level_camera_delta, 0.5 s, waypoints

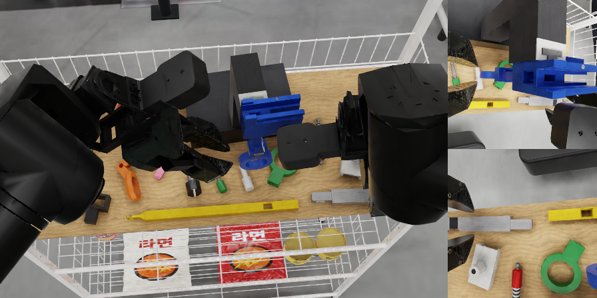R 223 732 277, 18 98 0, -3 0 100, 31. L -1 679 312, 63 77 11, 17 0 -98, 20. Camera 774, 0 90 43, 100 0 0

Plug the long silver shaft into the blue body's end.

R500514500501500501469 L500500500500500500501
